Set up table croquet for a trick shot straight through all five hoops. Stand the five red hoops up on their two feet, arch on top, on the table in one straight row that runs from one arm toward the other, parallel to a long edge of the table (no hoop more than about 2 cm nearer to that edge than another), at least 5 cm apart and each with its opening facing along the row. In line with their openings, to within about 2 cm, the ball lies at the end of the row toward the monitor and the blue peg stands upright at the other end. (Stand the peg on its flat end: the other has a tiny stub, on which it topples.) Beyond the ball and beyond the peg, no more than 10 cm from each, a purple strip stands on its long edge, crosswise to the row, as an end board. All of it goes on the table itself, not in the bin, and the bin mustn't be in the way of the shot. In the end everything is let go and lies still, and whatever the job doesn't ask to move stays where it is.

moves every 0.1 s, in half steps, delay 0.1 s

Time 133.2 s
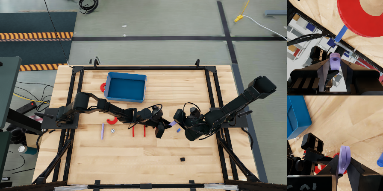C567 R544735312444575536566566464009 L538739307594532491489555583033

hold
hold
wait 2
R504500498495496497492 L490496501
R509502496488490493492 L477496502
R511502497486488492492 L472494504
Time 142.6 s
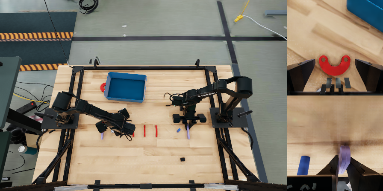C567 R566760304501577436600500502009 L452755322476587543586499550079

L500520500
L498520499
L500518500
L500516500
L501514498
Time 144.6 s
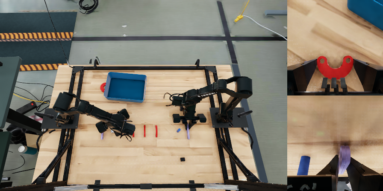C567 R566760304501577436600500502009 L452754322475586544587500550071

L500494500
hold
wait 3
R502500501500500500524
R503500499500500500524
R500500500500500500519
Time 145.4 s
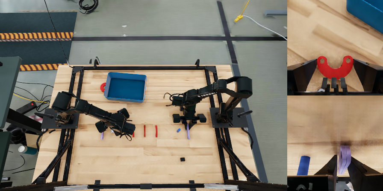C567 R566760304501577436600500502029 L452754322475587543587500550071

hold
hold
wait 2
R499498502 L500488500499500497490
R501496503 L501478498
R501494503 L505474491492492486490
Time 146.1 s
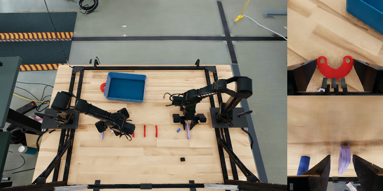C567 R566760305501577436600500502032 L452752322476587543587499550071

R501494503 L511478486485484474490
R499492502 L513482482481480470490
R499492502 L513488482479482469490
R500492504 L512490484481482470490
R500490504 L513492482482482468490
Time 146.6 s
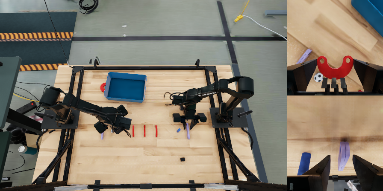C567 R566758305501577436600500502032 L455747319493596527577488563071

R501490503 L515492483482482468490
R499488502 L515494483482482468490
R501488503 L513496482481482470490
R500488504 L513498482481482470490
R498486503 L513498482481482470490
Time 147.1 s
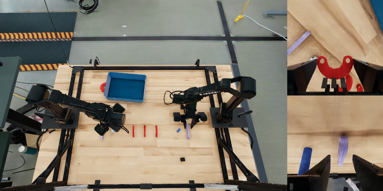C567 R566756306501577436600500502032 L458746315515598515563479575071

R499484502 L513500482481482470490
R501482503 L512500484481482470490
R500480504 L515500483481482470490
R501480503 L514500485481482470490
R501480503 L515500483481482467490
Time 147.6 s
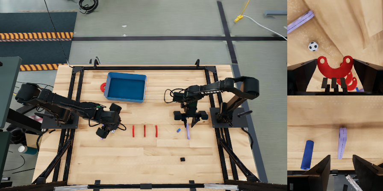C567 R566751306501577436600500502032 L461746311539592504544477587071

R500480504 L515504483482482468490
R500480504 L513504482481482470490
R501482503 L514504485481482470490
R501484503 L513506487481482470490
R501486503 L511508486481482470490
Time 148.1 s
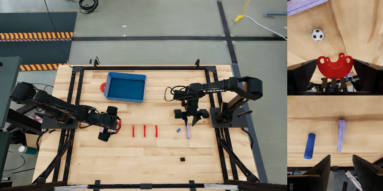C567 R566746307501577436600500502032 L465748307565576498522484596071

R499486502 L512510484481482470490
R501488503 L513514487483482471490
R499490502 L510514487484484473490
R499494502 L505510491488488481490
R500494500 L504510493492492486490
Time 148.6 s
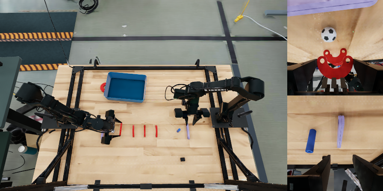C567 R566744308501577436600500502032 L468750303581558499505495600071

R499494502 L505514496495494490490
L505514496494494491490
R500496500 L502512497494494491490
L501512498495496492490
R499498502 L501510498495496492490
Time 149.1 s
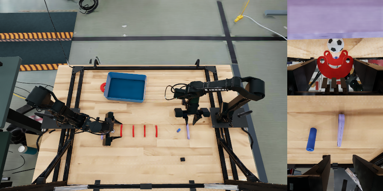C567 R566743308501577436600500502032 L469754302586551500501498600071

R499498502 L501508498
L501508498
R502498501 L500510500
L501510498
R502498501 L500510500
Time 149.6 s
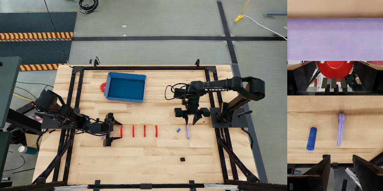C567 R566743308501577436600500502032 L469756302587550501500500600071

R499496502 L499510502
R500496500 L499510502
L500508500
R500496500 L501506498
R499496502 L500510500
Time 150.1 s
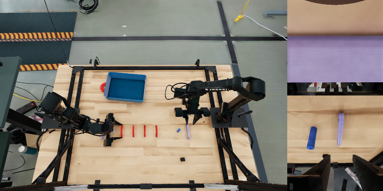C567 R566742308501577436600500502032 L469758302587550501499499600071

R500496500 L500510500
L500506500
hold
L497504501
hold
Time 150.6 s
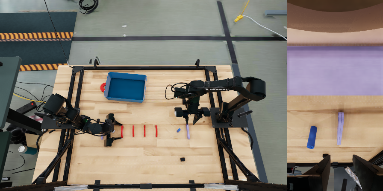C567 R566742308501577436600500502032 L469758302587549501499500600071

hold
hold
hold
hold
L500502500502500501514
L500502500499500502509
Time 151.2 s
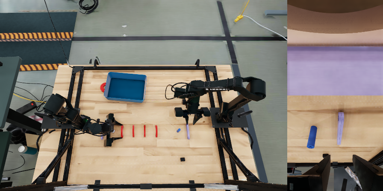C567 R566741308501577436600501502032 L469758302587549501499500600071

L500500500500500500508
hold
L504496498
hold
L503496499
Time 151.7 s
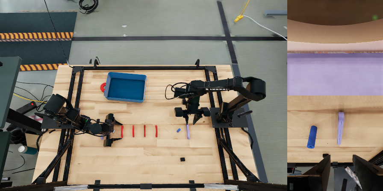C567 R566741308501577436600501502032 L468760302586550501500499600079

L496488500
L489480498
L479468499
L474460500
L464446501
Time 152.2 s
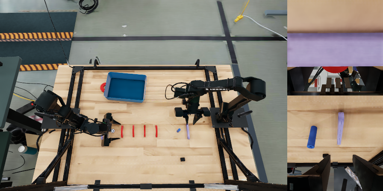C567 R566741308501577436600501502032 L465754302586550501500499600079

L458436503
L463426507
L468422513
L476432535498502499500
L479450553
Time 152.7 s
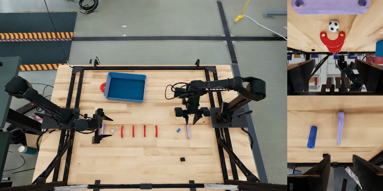C567 R566741308501577436600501502032 L456738306586550501499500600079

L488470542499504497500
L487480544502504497500
L483486558502504497500
L484492549
L485494547501506498500
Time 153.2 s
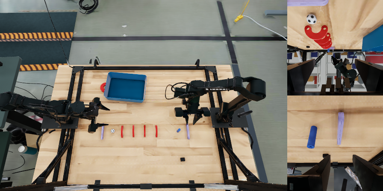C567 R566741308501577436600501502032 L452734318586550498503499600079

L482496559
L484494549501506498500
L484496549501506498500
L484500561503504499500
L486498550504504498500
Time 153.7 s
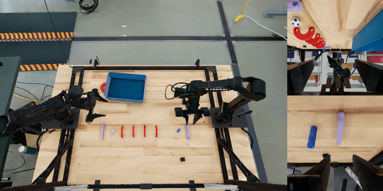C567 R566741308501577436600501502032 L447734332587550496505499600079

L487500548502506497500
L481506561
L485502552503504499500
L486504550503504499500
L484510561
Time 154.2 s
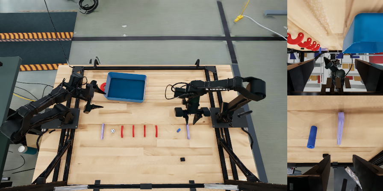C567 R566741308501577436600501502032 L443736344586551492508502600079

L485506552502504497500
L485510552
L482516559500504500500
L486512553
L486514550503504499500
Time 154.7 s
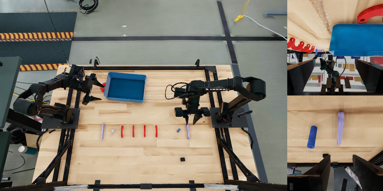C567 R566741308501577436600501502032 L439739356586550490512500599079

L483520558
L486516550504504500500
L489518545
L489522548
L487522548503502499500
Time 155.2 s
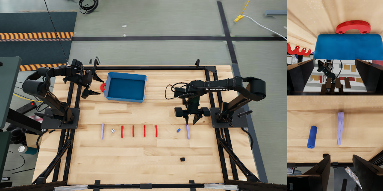C567 R566741308501577436600501502032 L435745369586550487515501599079

L494512529
L497514520
L502520515
L503518518
L502514515
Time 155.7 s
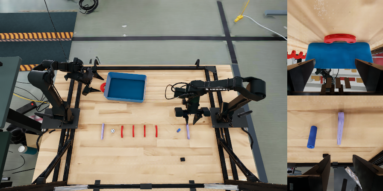C567 R566741308501577436600501502032 L435749374586550486516500599079

L503510511500502500500
L503508507
L504508505
L503508502
L503508502
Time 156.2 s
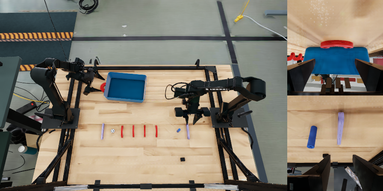C567 R566741308501577436600501502032 L435752375585550485517501599079

L505508503
L503508502
L503502502
hold
hold
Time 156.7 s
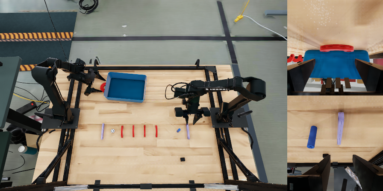C567 R566741308501577436600501502032 L436754375585550485517501599079

L500498504
L500498504
L500498504
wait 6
L503506502
L507514500
L510520499
L508520498
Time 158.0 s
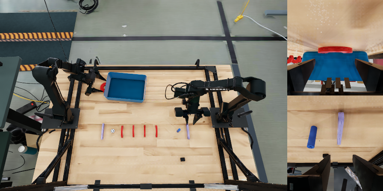C567 R566741308501577436600501502032 L437756376585550486517500599079

L507518500
L507516497
L506512499
L504510500
L504508498
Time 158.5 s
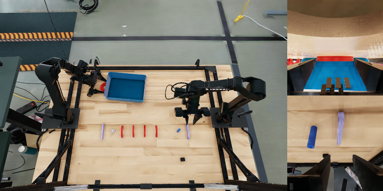C567 R566741308501577436600501502032 L439759376585550486517500599079

L502506497
L501504498500500500460
L499502497500500500460
L499502497500500500460
L499502497500500500460
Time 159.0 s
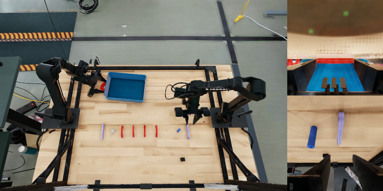C567 R566741308501577436600501502032 L439760376586550486516499599071

L499502497500500500460
L497496498
L494490499
L491482499
L490476501
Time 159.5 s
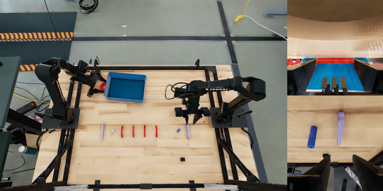C567 R566741308501577436600501502032 L438758375586550486516500599071

L488472500
L486468501
L491480499
L497494501
hold
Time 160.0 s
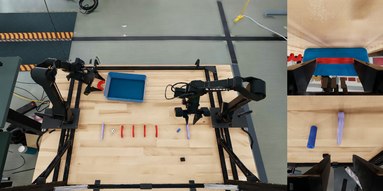C567 R566741308501577436600501502032 L436753375586550486516499599071

hold
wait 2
L496490500
L491478499
L490462496
L492450498503504499490
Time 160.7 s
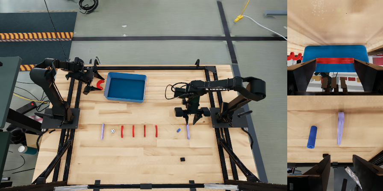C567 R566741308501577436600501502032 L434749376586550486516499599071

L508440486512512500490
L525436475519520500490
L542454467526526500490
L547472466529526499490
L548486464530528497490
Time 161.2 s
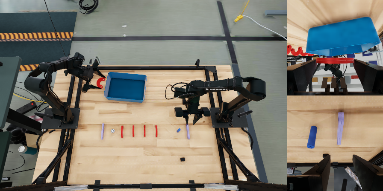C567 R566741308501577436600501502032 L440737371583552481531486594071

L548490464530528497490
L548492464529528499490
L549494462529530499490
L548496464529530499490
L548498464530530497490
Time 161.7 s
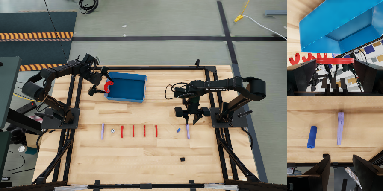C567 R566741308501577436600501502032 L452735362578556474552463577071

L547496466530528497490
L548498464530528497490
L548498464530528497490
L548498464529528499490
L547498466529528499490
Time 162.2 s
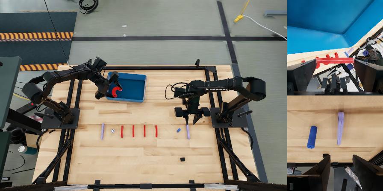C567 R566741308501577436600501502032 L466734352572563469569444547071

L550500465530528497490
L548500464530528497490
L550500465530528497490
L549500467532528498490
L547502466532528498490
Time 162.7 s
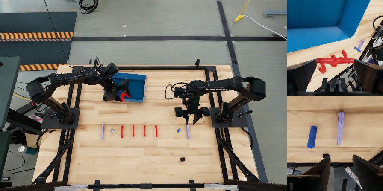C567 R566741308501577436600501502032 L478734343565570469575435512071

L549502467530528497490
L547504466529528499490
L549502467529528499490
L549502467530528497490
L547506466530528497490
